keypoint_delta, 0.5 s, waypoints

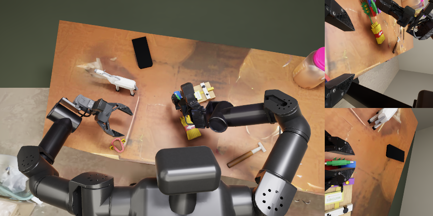R 88 1214 482, -29 70 65, 92 1 40, 32. L -137 1186 317, 81 50 -29, -34 0 -94, 99. Camera 1315, 1 95 32, 100 -1 0

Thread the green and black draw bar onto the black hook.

R505525505499502495488501496 L500500500498500496502500504
